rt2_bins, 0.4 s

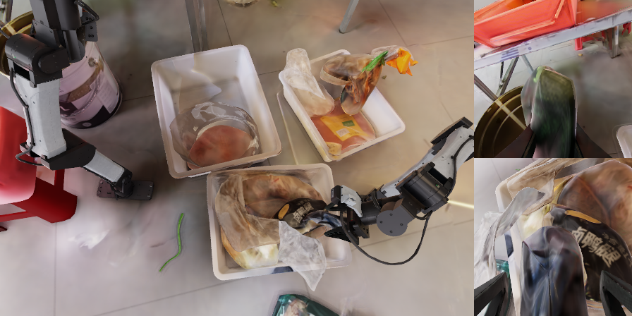R -119 -220 253, -9 72 -68, 94 -17 -30, 78. L 279 451 541, 89 38 -27, 29 -91 -31, 22. Camera -282 28 1020, 39 2 -92, 6 -100 1

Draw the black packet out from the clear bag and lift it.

0 128 128 128 128 128 128 52 128 128 128 127 128 129 255
